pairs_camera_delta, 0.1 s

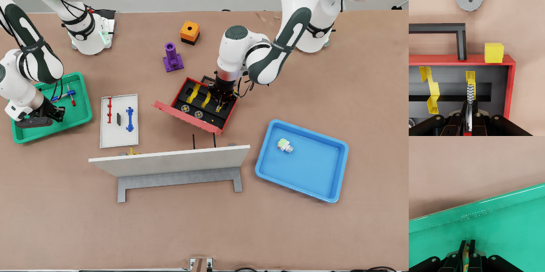R -628 -74 1115, 2 33 94, -99 11 -2, 9. L 67 -139 1099, -9 53 85, 90 41 -16, 9. Camera 1043, -1 -33 -94

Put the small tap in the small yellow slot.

R: position x=+0 y=+0 z=+0 grip=-9 | L: position x=+0 y=+0 z=+4 rotation rx=+0.0 ry=+0.1 rz=+0.1 grip=-9
